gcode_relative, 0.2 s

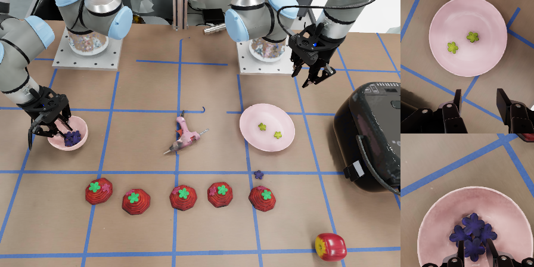R 436 -361 54, 10 21 -97, 90 -45 0, 28. L 347 360 236, 0 0 -100, -86 -51 0, 44. Camera 857 11 802, -49 7 -87, 2 100 7

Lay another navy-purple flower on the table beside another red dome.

T1 G91 G1 X-0.2 Y0.4 Z-2.9 A0.0 B0.0 C0.0 S28.5
T2 G91 G1 X0.0 Y0.0 Z0.0 A0.0 B0.0 C0.0 S43.5
